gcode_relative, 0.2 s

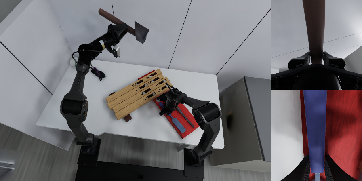R 252 -158 46, -10 -8 -99, 65 -76 -1, 20. L 471 145 520, 66 -74 14, -27 -6 96, 34. Camera -152 46 1089, 46 3 -89, 10 -99 2

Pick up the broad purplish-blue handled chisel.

T1 G91 G1 X2.1 Y2.8 Z31.4 A3.4 B-4.3 C-1.6 S0.0
T2 G91 G1 X0.0 Y0.0 Z0.0 A0.0 B0.0 C0.0 S0.0
